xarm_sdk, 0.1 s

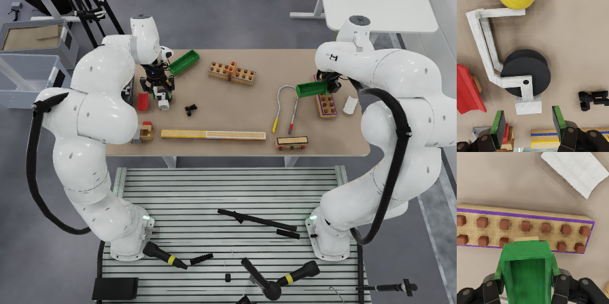R 547 -419 84, -1 1 -100, -98 -20 1, 53. L 517 301 66, -27 -2 -96, 7 -100 0, 62. Camera -192 -1 1043, 41 1 -91, 0 -100 -1
right.set_servo_cartesian([547.4, -419.5, 83.8, 179.5, 0.5, -78.3])
right.set_gripper_position(548)
left.set_servo_cartesian([517.0, 301.5, 66.0, 179.8, 15.8, 3.9])
left.set_gripper_position(643)

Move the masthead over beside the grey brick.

right.set_servo_cartesian([521.0, -429.0, 92.1, 180.0, 0.1, -80.5])
right.set_gripper_position(131)
left.set_servo_cartesian([517.0, 301.6, 66.2, 179.8, 15.8, 4.0])
left.set_gripper_position(642)
